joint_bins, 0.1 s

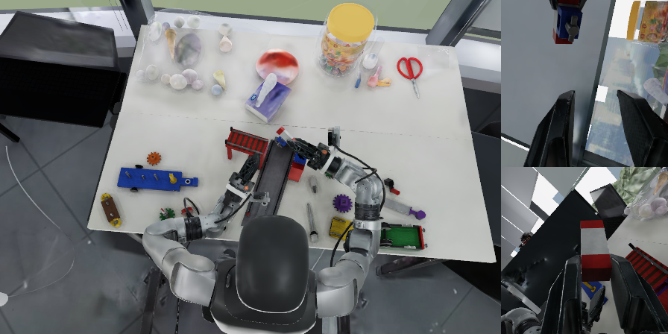R joints -50 -36 1 12 84 57 28, 363 -45 224, 42 91 8, 66 -25 -71, 20. L joints -41 47 -70 -18 32 41 44, 335 41 168, 82 -42 39, 34 -19 -92, 31. Camera -41 37 993, 39 2 -92, 9 -100 2

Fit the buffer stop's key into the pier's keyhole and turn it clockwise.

128 121 128 122 121 127 130 19 130 133 134 119 117 124 122 95
